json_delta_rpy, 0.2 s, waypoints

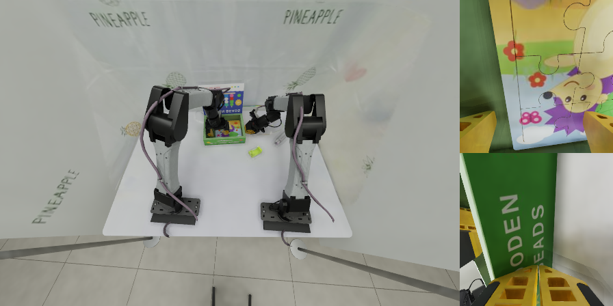R 416 -66 28, -10 76 -64, 7 -64 -77, 0. L 392 84 26, -1 -15 -99, 13 -98 15, 70. Camera -72 -8 624, 49 3 -87, 6 -100 -1

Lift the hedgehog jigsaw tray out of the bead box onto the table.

{"right": {"position": {"x": -0.1, "y": 2.0, "z": 2.0}, "rotation": {"roll": -0.2, "pitch": 0.0, "yaw": -0.2}}, "left": {"position": {"x": 2.4, "y": -11.7, "z": 1.6}, "rotation": {"roll": 0.4, "pitch": -0.4, "yaw": 0.0}, "grip": 0.74}}
